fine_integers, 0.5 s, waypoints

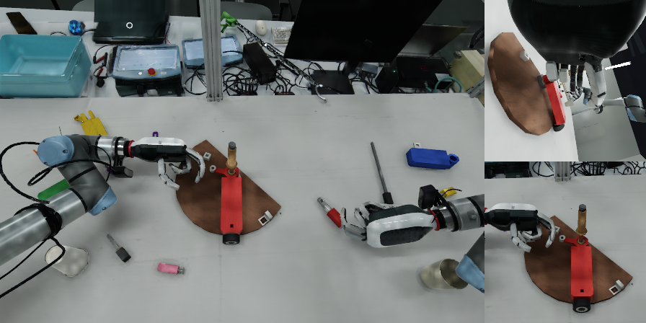R 432 -414 89, 50 25 -83, -42 91 1, 39, tips -29 109 192, -30 162 193, -52 159 185, -19 106 114, -62 116 85. L 534 72 157, -81 -46 37, -47 88 7, 61, tips -66 -93 182, -64 -171 185, -84 -159 173, -37 -102 119, -79 -117 77. Camera 186 -29 844, 50 -7 -86, -6 -100 5
43224,-41368,8939,-5451,24970,1866,3903,-2930,10899,19180,-3000,16248,19295,-5154,15928,18495,-1856,10606,11389,-6216,11614,8475,53394,7203,15710,3525,-11491,3906,6051,-6559,-9259,18205,-6408,-17146,18509,-8369,-15901,17286,-3697,-10191,11908,-7948,-11696,7690

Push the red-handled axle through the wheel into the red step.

42492,-40778,5692,-6280,23926,2283,4602,-2932,10958,19146,-3003,16179,19267,-5154,15918,18490,-1850,10610,11382,-6215,11615,8474,53388,7201,15707,3523,-11495,3908,5975,-6553,-9182,18231,-6405,-17187,18521,-8369,-15900,17286,-3683,-10196,11894,-7946,-11697,7689
